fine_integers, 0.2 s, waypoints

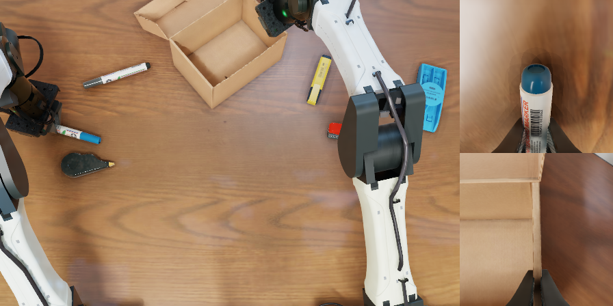R 594 -84 94, 44 34 -83, 61 -79 0, 5. L 389 340 14, -4 -13 -99, 95 -30 0, 14. Camera 22 23 914, 32 -3 -95, -3 -100 3
59407,-8448,9406,-26860,-9090,-8222,486,38947,34010,1365,24656,18007,-1740,1438

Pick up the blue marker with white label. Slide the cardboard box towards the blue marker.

59402,-8437,9413,-26846,-9096,-8222,0,38361,33617,863,24735,17958,-2039,19
